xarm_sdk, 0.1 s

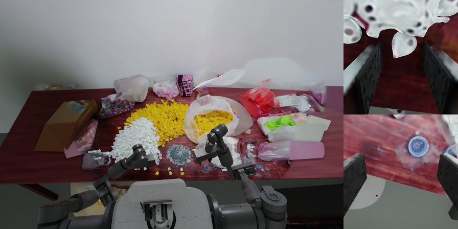R 381 -266 114, 0 0 -100, 26 -97 0, 61. L 401 137 12, -1 0 -100, 10 -100 0, 33. Camera -98 -32 1252, 62 -3 -79, -7 -100 -1
right.set_servo_cartesian([380.6, -266.3, 114.0, 179.8, -0.2, 14.9])
right.set_gripper_position(548)
left.set_servo_cartesian([400.6, 136.5, 12.5, 179.8, 0.4, 5.7])
left.set_gripper_position(296)

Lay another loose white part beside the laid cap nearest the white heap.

right.set_servo_cartesian([380.6, -266.3, 113.9, 179.8, -0.2, 14.9])
right.set_gripper_position(547)
left.set_servo_cartesian([402.9, 136.3, 11.7, 179.7, 0.4, 5.7])
left.set_gripper_position(111)
